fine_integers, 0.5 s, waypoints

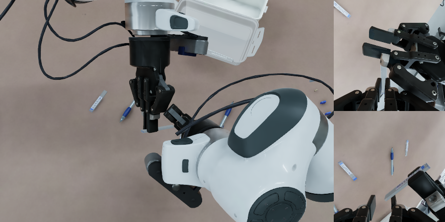R 286 -34 163, 64 29 -71, 39 67 63, 29. L 254 22 201, -78 0 -63, -53 -52 66, 10. Camera 0 -3 799, 43 -1 -90, 0 -100 1
28635,-3357,16277,8218,23409,7078,2936,25426,2226,20099,21895,-12200,-10414,983

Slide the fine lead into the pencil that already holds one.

28649,-3371,16278,8204,23408,7082,2879,25605,2028,19824,22259,-12143,-10510,825
